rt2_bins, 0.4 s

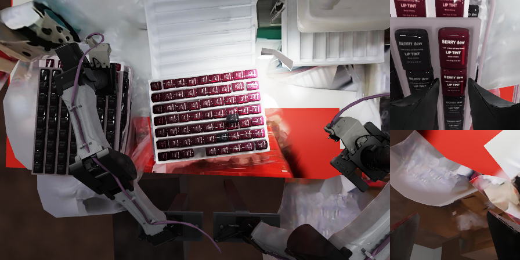R 228 -395 281, -2 1 -100, 73 -68 -2, 87. L 472 341 121, 29 -1 -96, -4 -100 0, 35. Camera 295 -2 939, 4 6 -100, 0 -100 -6

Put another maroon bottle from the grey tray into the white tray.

0 128 128 128 128 128 128 0 128 128 129 129 126 128 194
